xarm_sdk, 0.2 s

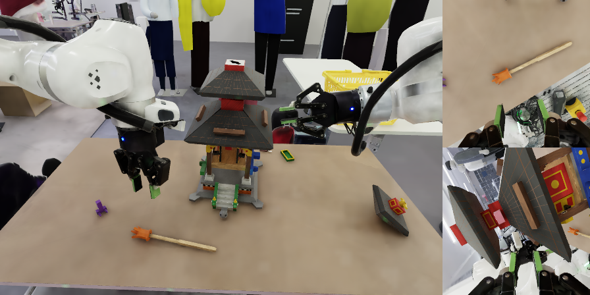R 450 -134 297, 16 95 -27, -36 -20 -91, 25. L 301 193 170, -15 -2 -99, -43 -90 9, 50. Camera -101 18 577, 82 1 -57, 3 -100 2
right.set_servo_cartesian([450.0, -133.9, 296.7, -106.6, 18.2, -14.9])
right.set_gripper_position(246)
left.set_servo_cartesian([300.8, 193.5, 170.3, 175.0, 7.1, -26.0])
left.set_gripper_position(484)

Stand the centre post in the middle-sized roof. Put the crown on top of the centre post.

right.set_servo_cartesian([427.3, -128.3, 291.0, -114.9, 22.4, -19.3])
right.set_gripper_position(244)
left.set_servo_cartesian([297.5, 198.0, 159.7, 174.0, 8.2, -17.6])
left.set_gripper_position(486)
